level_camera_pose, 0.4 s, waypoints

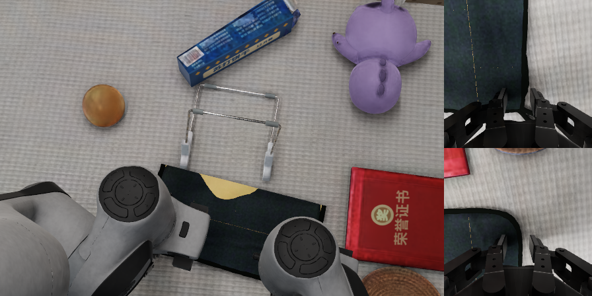R 94 1071 113, 1 100 0, -27 0 -96, 32. L -107 1071 176, 0 100 0, -28 0 -96, 32. Camera 1103, 0 96 30, 100 0 0
R524768278501600500473500404032 L473768294500600500472500404032

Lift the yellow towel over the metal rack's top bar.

R524768280501600500473500404032 L474768295500600500473500404032
